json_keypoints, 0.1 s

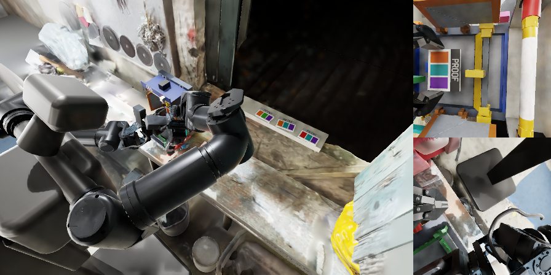R 334 21 75, -32 23 -92, 53 85 2, 0. L 462 137 106, 100 -4 -5, -4 -100 3, 69. Camera 12 -461 824, 48 41 -77, 65 -76 0
{"right": {"points": [373.0, -5.9, 185.5, 328.9, 12.7, 75.0, 339.5, 29.7, 75.4]}, "left": {"points": [341.8, 142.2, 111.9, 459.8, 92.6, 107.6, 463.3, 182.0, 105.2]}}

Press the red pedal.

{"right": {"points": [373.0, -5.8, 185.6, 329.1, 12.8, 75.0, 339.7, 29.7, 75.4]}, "left": {"points": [359.3, 134.7, 113.7, 479.2, 97.1, 113.1, 479.5, 171.4, 112.9]}}
